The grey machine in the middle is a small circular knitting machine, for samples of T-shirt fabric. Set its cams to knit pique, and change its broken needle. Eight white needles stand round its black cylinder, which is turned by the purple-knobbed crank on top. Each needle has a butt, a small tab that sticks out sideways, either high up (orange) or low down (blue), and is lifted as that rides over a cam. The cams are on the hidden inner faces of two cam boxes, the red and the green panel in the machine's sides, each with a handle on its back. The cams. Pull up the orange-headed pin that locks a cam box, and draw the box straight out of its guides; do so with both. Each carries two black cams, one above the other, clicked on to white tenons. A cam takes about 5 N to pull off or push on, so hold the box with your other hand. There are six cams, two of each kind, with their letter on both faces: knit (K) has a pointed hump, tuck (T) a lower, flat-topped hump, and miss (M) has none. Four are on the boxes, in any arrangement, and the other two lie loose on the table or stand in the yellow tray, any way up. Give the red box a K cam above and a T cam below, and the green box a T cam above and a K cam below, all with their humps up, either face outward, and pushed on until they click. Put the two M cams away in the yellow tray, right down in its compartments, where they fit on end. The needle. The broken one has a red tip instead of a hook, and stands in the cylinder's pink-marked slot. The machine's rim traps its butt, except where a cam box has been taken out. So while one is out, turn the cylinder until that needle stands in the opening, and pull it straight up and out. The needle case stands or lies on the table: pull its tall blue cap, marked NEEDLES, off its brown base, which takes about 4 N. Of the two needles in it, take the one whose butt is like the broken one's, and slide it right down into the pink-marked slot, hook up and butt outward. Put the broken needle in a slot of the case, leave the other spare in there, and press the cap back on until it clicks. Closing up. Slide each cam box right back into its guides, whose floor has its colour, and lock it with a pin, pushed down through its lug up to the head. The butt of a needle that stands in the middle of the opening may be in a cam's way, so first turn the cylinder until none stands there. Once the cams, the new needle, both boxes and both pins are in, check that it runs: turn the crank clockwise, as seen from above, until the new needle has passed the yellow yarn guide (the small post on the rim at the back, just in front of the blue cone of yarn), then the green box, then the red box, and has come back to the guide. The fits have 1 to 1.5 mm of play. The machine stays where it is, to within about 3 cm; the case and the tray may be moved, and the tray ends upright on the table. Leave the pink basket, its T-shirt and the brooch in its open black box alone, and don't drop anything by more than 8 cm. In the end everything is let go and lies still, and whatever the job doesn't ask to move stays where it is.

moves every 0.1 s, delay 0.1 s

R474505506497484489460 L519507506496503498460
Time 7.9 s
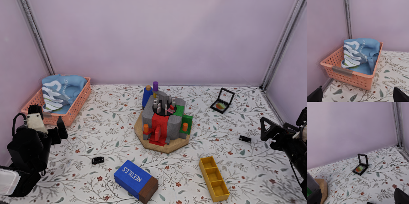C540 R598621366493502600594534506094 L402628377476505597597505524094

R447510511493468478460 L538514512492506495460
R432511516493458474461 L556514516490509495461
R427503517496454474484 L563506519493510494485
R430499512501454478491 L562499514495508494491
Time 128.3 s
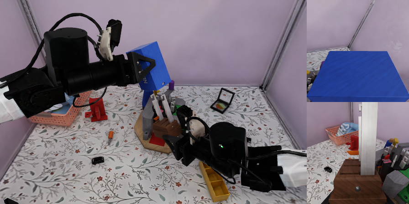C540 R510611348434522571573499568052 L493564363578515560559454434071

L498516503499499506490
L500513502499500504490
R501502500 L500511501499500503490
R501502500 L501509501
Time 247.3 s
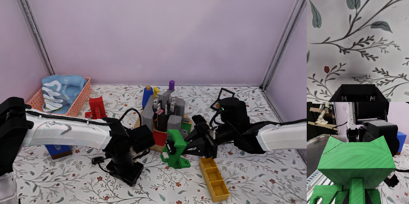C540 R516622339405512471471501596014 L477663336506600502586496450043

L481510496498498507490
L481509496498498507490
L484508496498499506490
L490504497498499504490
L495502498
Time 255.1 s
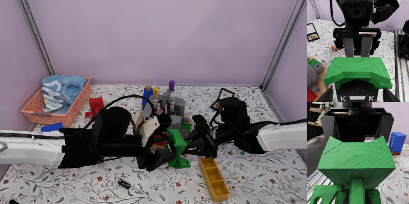C540 R516622339405512471471501596014 L510617337589538525527498404067

L500501501500500501460
L499502501500500501460
L499503500500500501460
L499503499500500501460
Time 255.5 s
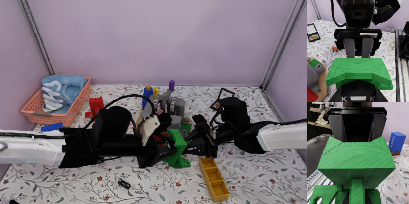C540 R516621339405512471471501596014 L511616337589538525528499404043

L499503499500500501460
L494502498
L489502497499500502490
L485500496
L481499495
L476499491499501503490
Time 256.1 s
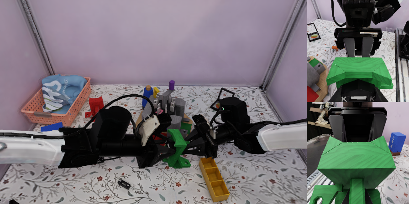C540 R516621339405512471471500596014 L510616337589539525528499404043

L472501489498502504490
L469493490501501499490
L467486493504500494490
L470506495503499495490
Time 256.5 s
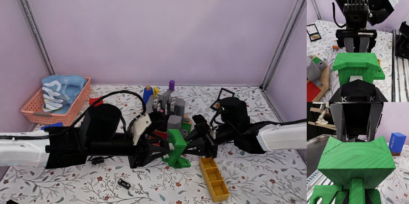C540 R516621339405512471471500596014 L503612334589537525528498404043

L477523497502499498490
L492535498500500502490
L502539499499501505490
L505525501500501503490
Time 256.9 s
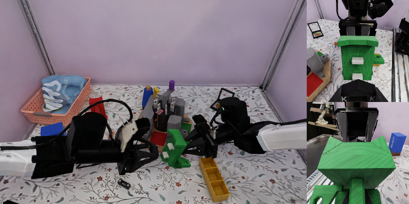C540 R516621339405512471471500596014 L499618334589538526529498404043

L502516500
L498506500
L497503499
L496505499
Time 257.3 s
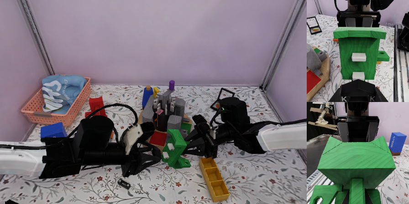C540 R516621339405512471471501596014 L500621334588539526529498404043

L496505499
L496505499
L498502499
hold
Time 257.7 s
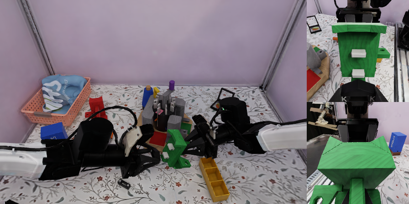C540 R516622339405512471471501596014 L499623334588540526528498404043

L499497499
L499498500
hold
hold
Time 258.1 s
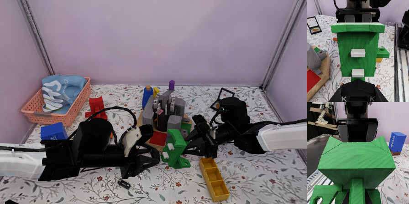C540 R516622339405512471471501596014 L499622334589539526528499404043

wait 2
L504500501
L507500502500501499490
L510501503
L513504505
L513505504499501501490
L512503504
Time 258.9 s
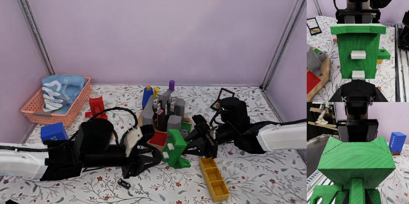C540 R516622339405512471471501596014 L500624334589538526528499404043

L510497503
L509493503
L509491503
L509491504
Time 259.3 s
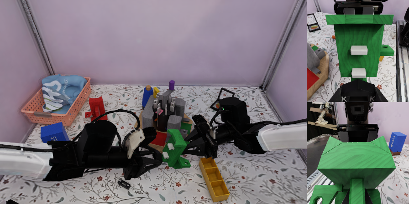C540 R516622339405512471471501596014 L501626335588540525528499404043

L510492503
L510491504
L508493503
L506495502
L506495502
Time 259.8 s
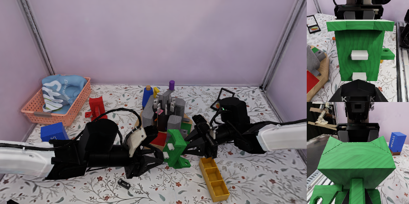C540 R516622339405512471471501596014 L502625335588540525528499404043

L506495501
L505497501
L504499501
L504502500
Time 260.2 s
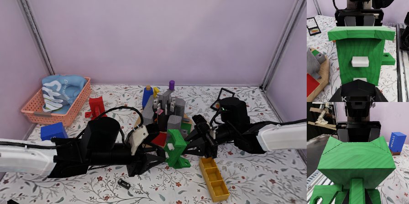C540 R516622339405512471471501596014 L503624336589539526528499404043

L504503500
L503501499
L503501499
hold
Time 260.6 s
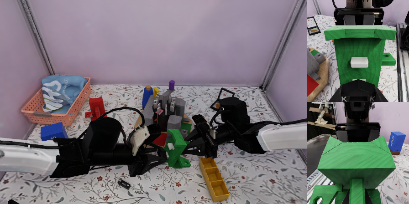C540 R516622339405512472472501596014 L504624336589539525528499404043

hold
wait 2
L504500500
L506500501500500499490
L507501502
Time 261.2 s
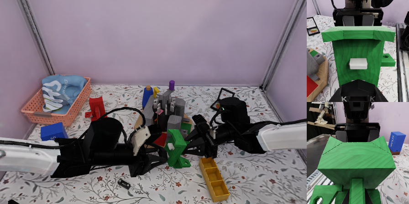C540 R516622339405513472472501596014 L505624336589539525527499404043

L506502502
L506504502499500500490
L506504501
L504503501
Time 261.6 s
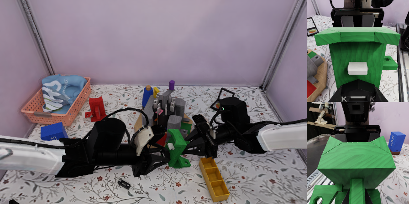C540 R516622340405512472472501596014 L507626337589539525527499404043

L501502500
L501502500
L501502500
L501502499
L501502499
L501502500
L501502500
L500502499499501500519
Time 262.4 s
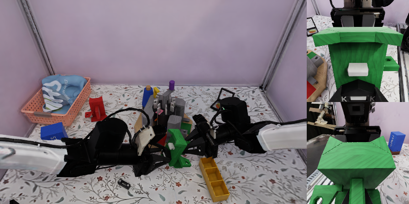C540 R516622340405512472472501596014 L507626337589538525527499404043

L500502499499501500519
L492503497498501502519
L484504495498501504500
L464509492491497509500
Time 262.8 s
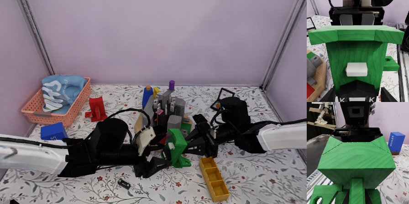C540 R516621340405512472472501596014 L508626336589539524526499404061

L445516488485493513500
L439524503477484518500
L440535521470476522500
L445547532465470526500
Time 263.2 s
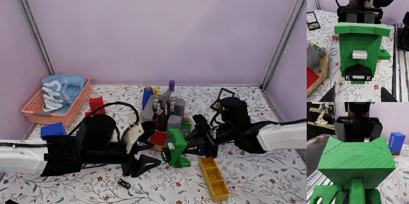C540 R516621340405512472472501596014 L497624337584547526535490407061

L446547534463466527500
L443541527464465526500
L439538521465463525500
L435537517466462525500
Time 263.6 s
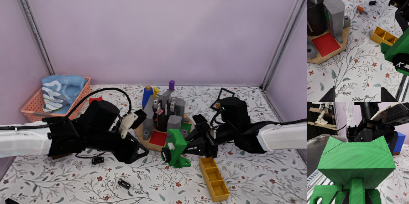C540 R516621340405512472472501596014 L486631349564570531564473428061

L433537513466462525500
L432538511467461525500
L430538508468461524500
L427538503468460525500
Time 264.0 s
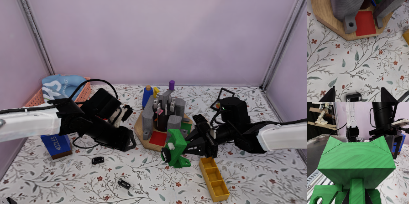C540 R516621340405512472472501596014 L473639357540588526588471462061

L425536498468460526500
L427531496471460525500
L429526493473461524500
L439528491478469520500
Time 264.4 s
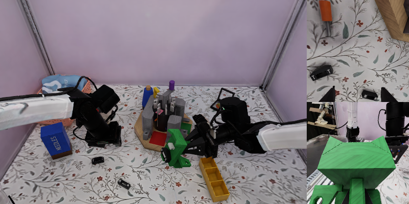C540 R516621340405512472472501596014 L458648362517598513598483503061

L449532490482477517500
L463525487487487513500
L472516484490492510500
L477508483492495509500
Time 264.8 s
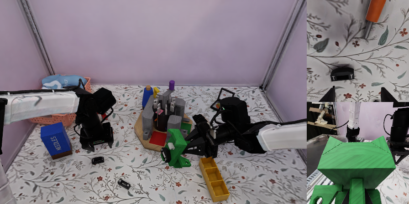C540 R516621340405512472472501596014 L451654364508600506598491520061

L478505483493496508500
L478505483493497508500
L478505483493497508500
L479505484493497507500
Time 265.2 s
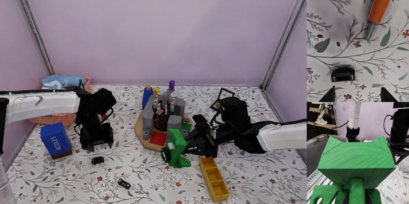C540 R516621340405512472472501596014 L450654364506600505597493521062

L482505485494498506500
L488503488496499504500
L495500492498500502500
L499498497
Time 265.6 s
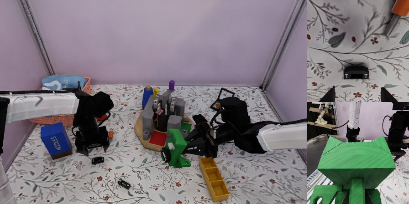C540 R516621340405512472472501596014 L445656360501600500597499524062

L502497500
L502497501
L503497501
L502497501
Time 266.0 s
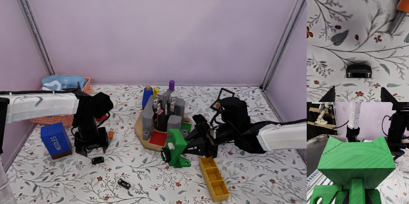C540 R516622340405512472472501596014 L445656360500600500597500524062

L502499501
hold
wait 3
L505511502502501499500
L508521503504501498500
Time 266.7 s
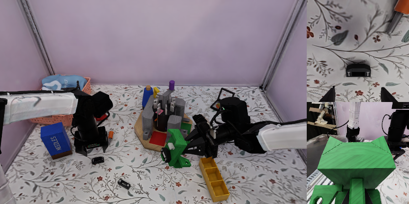C540 R516622340405512472472501596014 L445656360500600500597500524062

L507527503503501498500
L507526504503500498500
L504525503501500500500
L501527498498500502500
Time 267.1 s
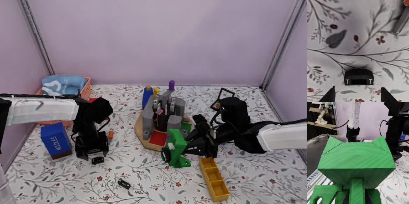C540 R516622340405512472472501596014 L445662359502600502597498523062

L500522497497500502500
L500516499
L501509501
L502507502
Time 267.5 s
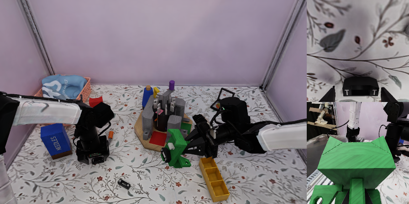C540 R516622340405512472472501596014 L445665358501600501597499523062

L501507501
L501507500
L501507500
L500505500
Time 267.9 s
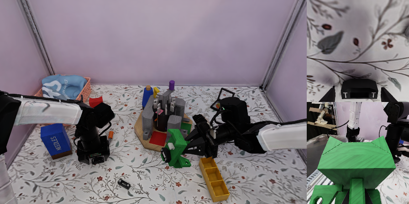C540 R516622340405512472472501596014 L445667358500600500597500524062

L500502500
hold
hold
hold
L500500500500500500460
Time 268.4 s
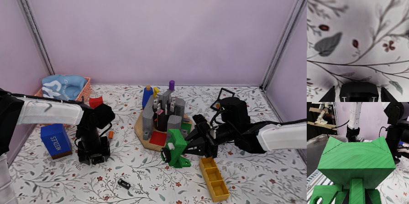C540 R516622340405512472472501596014 L445667358500600500597500524062

L500500500500500500460
L500500500500500500460
L500500500500500500460
L500500500500500500460
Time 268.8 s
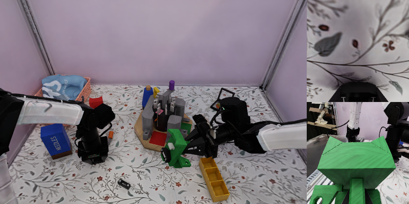C540 R516622340405512472472501596014 L445667358500600500597500524043

L500500500500500500460
L514481507506509495490
L528463513512518489490
L543454514519527484490
L556447515525533479490
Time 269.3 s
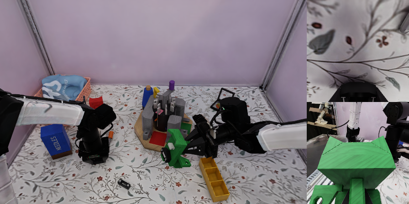C540 R516622340405512472472501596014 L448665358503600503599496514043

L563445512528537477490
L563450506528538477490
L558454498527538479490
L557453494528538479490
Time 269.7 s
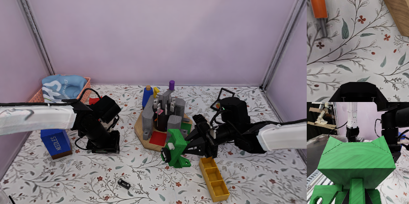C540 R516622340405512472472501596014 L464652359526594522595479478043

L557446491530538479490
L557440488532538478490
L555435484534537477490
L552433480534537476490
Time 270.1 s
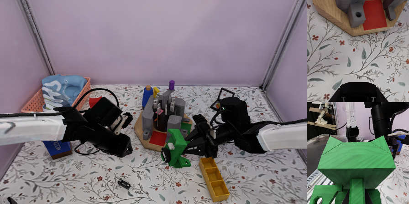C540 R516622340405512472472501596014 L478641353549582530578474442043

L548430475535536476490
L546427472537535476490
L541424468537532475490
L536422465537530474490
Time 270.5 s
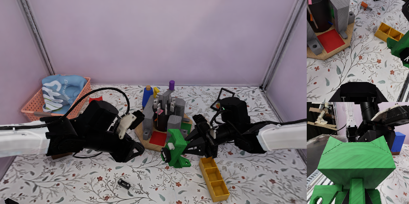C540 R516622340405512472472501596014 L489627344572563531551483416043

L534434471530524476490
L533447477524519479490
L533469488515513486490
L532487494509509492490
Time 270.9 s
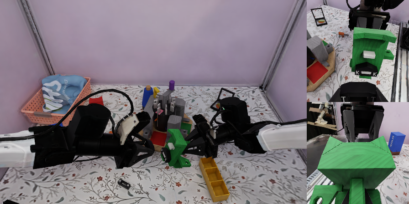C540 R516622340405512472472501596014 L497616336586544527532495406043

L524493499506506495490
L517486501506505494490
L512472502507504491490
L511467502508504489490
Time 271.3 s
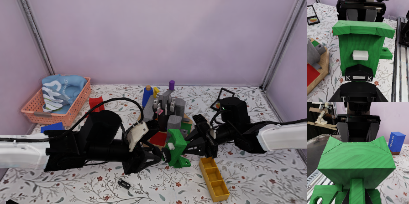C540 R516622340405512472472501596014 L500622335584548524530495405043

L510468502508504490490
L510469502507503490490
L509471501506503491490
L507475500505503493490
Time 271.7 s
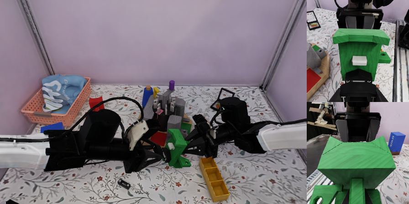C540 R516622340405512472472501596014 L502620335586545524529497404043

L505480500503502495490
L502488499502501497490
L500496499
hold
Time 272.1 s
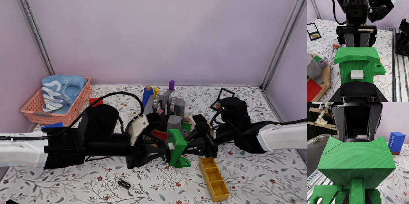C540 R516622340405512472472501596014 L504614335589539524526499404043

L498503500
L498504500
L498504500
L499504500
L499504500
L499504499
L498504500
L499504500
L498504500
L499504500
L499504500
L499504500
L499504500
L499503500
L499503500
L502504502
L505505504499498501490
L509506504
L512508504498499502490
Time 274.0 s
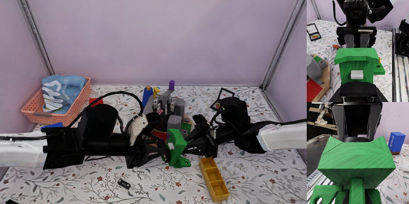C540 R516622340405512472472501596014 L504614335589539524527499404043

L512506504
L512501504
L510494504
L509492503
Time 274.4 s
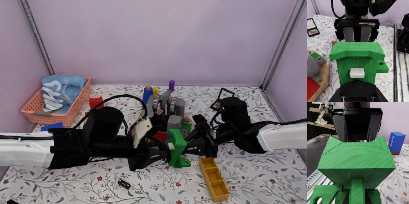C540 R516622340405512472472501596014 L505618336588542523526498404043

L509493503
L508494503
L508494503
L508494504
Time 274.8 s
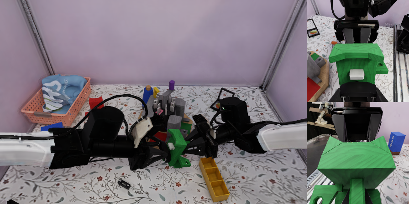C540 R516622340405512472472501596014 L505617336588542523526499404043

L507495503
L505497502
L503498501
L502497501
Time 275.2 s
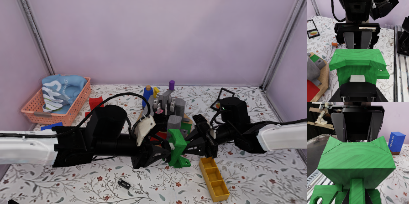C540 R516622340405512472472501596014 L507617336588542524527498404043

L503497502
L504498502
L505500502
L504502501
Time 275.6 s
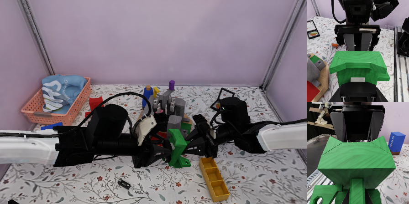C540 R516622340405512472472501596014 L508616337588541524527498404043

L503501500
hold
hold
hold
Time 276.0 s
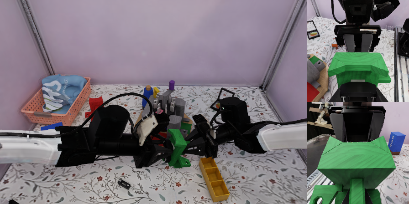C540 R516622340405512472472501596014 L509617337588541524528498404043

L503500501
L506501502501500499490
L506501503
L506503502
L507504502
L506504501500500500490
